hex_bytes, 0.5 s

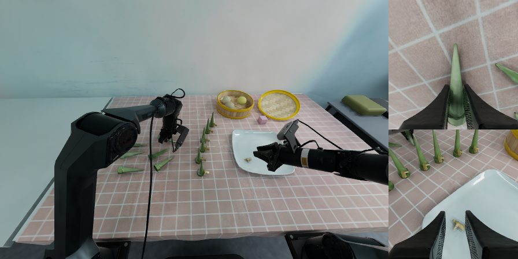R 243 414 280, -56 60 57, 71 1 70, 23. L -135 498 415, -26 96 9, -35 -1 -94, 15. Camera 515, 0 72 69, 100 0 0

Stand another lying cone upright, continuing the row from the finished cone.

800800800800800800C366998166BEA859024B5FFF
